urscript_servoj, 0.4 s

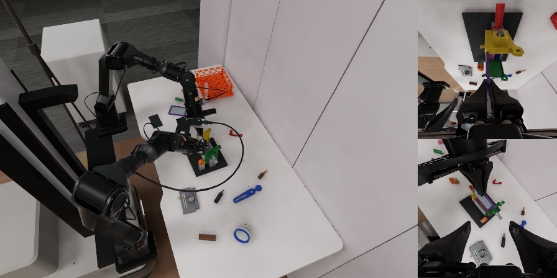R joints 42 82 -51 -15 27 -2, 291 -76 200, 50 33 -80, 76 -61 23, 79. L joints -30 111 -85 -31 56 -105, 339 10 167, 1 -51 -86, 100 3 0, 4. Camera 134 -627 959, 22 58 -78, 93 -36 0
servoj([0.7244, 1.4250, -0.8938, -0.2671, 0.4774, -0.0301]) # right
rq_move(53) # right
servoj([-0.5217, 1.9292, -1.4792, -0.5414, 0.9702, -1.8334]) # left
rq_move(245) # left

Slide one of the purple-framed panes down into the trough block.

rq_move(52) # right
servoj([-0.5221, 1.9421, -1.4465, -0.5578, 0.9306, -1.8074]) # left
rq_move(255) # left
